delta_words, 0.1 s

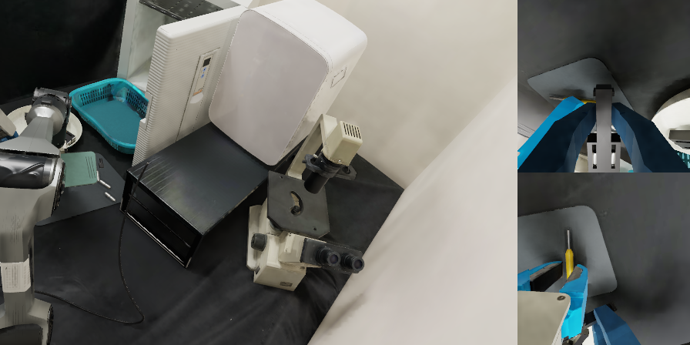R -257 860 656, -6 99 11, -92 -1 -40, 23. L -336 823 690, 53 84 -10, -23 26 94, 15. Camera 879, 25 67 70, 94 -35 0

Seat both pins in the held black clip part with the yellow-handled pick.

R right 1 down 4 near 1 tipaway 0 open 1 L close 5
